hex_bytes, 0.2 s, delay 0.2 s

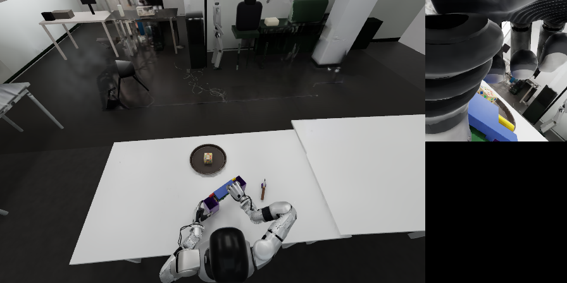R 101 916 409, 8 82 57, 71 35 -61, 46, tips -10 -72 133, -10 -132 132, 4 -79 86, 19 -84 84, 33 -87 74. L -47 1003 335, 77 39 50, -55 1 83, 69, tips -18 59 138, -20 143 131, -1 79 85, 14 83 83, 28 83 77. Camera 1062, -1 77 64, 100 2 0

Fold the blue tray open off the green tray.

83983E8228FF8397AE791800800800800800800800800800800800800800800800800800800800800800AF0800800800800800800800800800800800800800800800
